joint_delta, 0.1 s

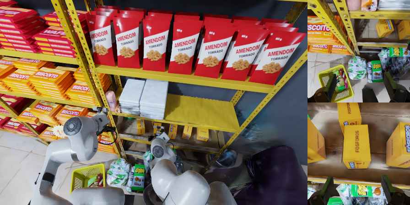R joints -73 -40 120 -143 15 191 47, 481 36 116, 68 2 -74, 3 -100 1, 91. L joints 5 -63 6 -161 1 127 11, 350 360 404, 49 0 -87, -1 -100 -1, 90. Camera -62 54 1146, 66 3 -75, 8 -100 3

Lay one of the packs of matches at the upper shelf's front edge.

R494497505505499501502500
